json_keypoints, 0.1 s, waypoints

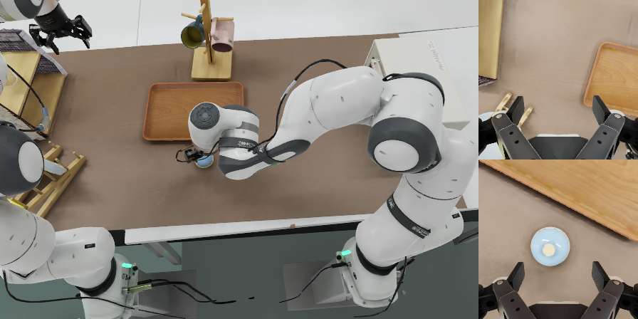R 340 75 66, 23 8 -97, 39 -92 1, 87. L 583 442 325, 8 0 -100, 16 -99 1, 88. Camera -183 -15 1042, 45 -1 -89, -7 -100 -2
{"right": {"points": [312.6, 64.9, 182.7, 318.5, 124.2, 65.6, 360.7, 25.9, 66.8]}, "left": {"points": [572.6, 441.4, 444.1, 591.2, 388.4, 325.2, 574.1, 494.7, 323.9]}}

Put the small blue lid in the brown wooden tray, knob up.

{"right": {"points": [317.2, 80.5, 167.2, 329.9, 143.7, 52.6, 369.9, 43.8, 52.4]}}
